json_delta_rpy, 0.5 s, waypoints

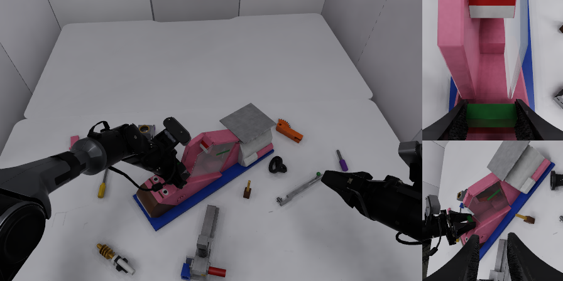R 249 -192 265, 75 46 -47, -3 -69 -72, 24. L 409 79 94, 27 -42 -86, -84 -54 -1, 37. Camera 7 37 688, 63 -5 -77, -8 -100 0

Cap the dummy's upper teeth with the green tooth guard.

{"right": {"position": {"x": 0.1, "y": -0.2, "z": -0.1}}, "left": {"position": {"x": 0.9, "y": 0.2, "z": 0.1}, "rotation": {"roll": 0.1, "pitch": -0.2, "yaw": 0.1}, "grip": 0.50}}
